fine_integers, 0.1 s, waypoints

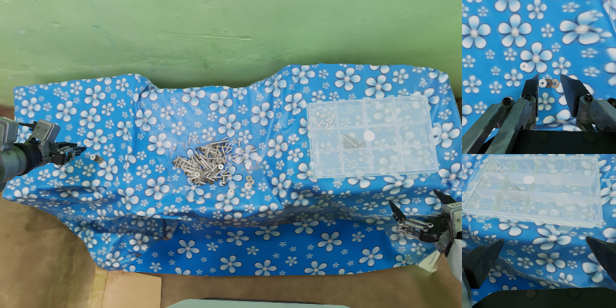R 294 -329 105, 78 22 -59, 26 -97 -3, 101. L 418 475 97, 46 -17 -87, -33 -94 1, 27. Camera 140 2 873, 31 9 -95, 2 -100 -9
29416,-32919,10546,-26598,-3247,-13444,10140,41767,47516,9726,29151,-4972,7536,2721

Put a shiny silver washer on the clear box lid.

29416,-32919,10546,-26598,-3247,-13444,10140,43181,49693,7700,29527,-5127,6583,2633
